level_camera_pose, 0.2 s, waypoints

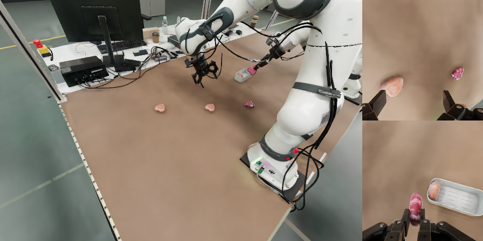R 540 510 952, -44 88 19, 49 5 87, 20. L 211 537 777, 57 81 -14, 80 -50 34, 87. Camera 673, 6 75 66, 100 -8 0
R635627488456588519549505587020 L553634444557581486580450534087

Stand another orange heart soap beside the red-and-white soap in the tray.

R634628491459590515552509585000 L545636442551585488584454527087
